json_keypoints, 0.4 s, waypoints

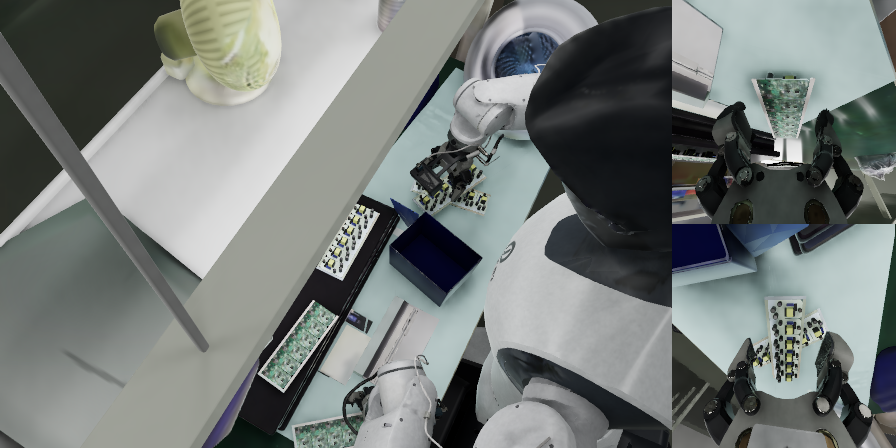R 306 -325 68, 10 23 -97, 92 -40 0, 88. L 212 223 32, 17 13 -98, -63 77 -1, 89. Camera 169 409 1187, 23 -42 -88, -87 -49 0
{"right": {"points": [293.8, -353.2, 184.3, 256.5, -303.6, 68.1, 356.0, -346.8, 68.4]}, "left": {"points": [191.2, 207.9, 149.4, 177.3, 265.1, 31.5, 246.0, 181.1, 32.7]}}

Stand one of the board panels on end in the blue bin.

{"right": {"points": [293.6, -353.1, 184.1, 256.6, -303.6, 67.9, 355.6, -346.6, 68.3]}, "left": {"points": [191.1, 207.6, 134.0, 189.2, 248.7, 16.7, 230.8, 198.6, 16.5]}}
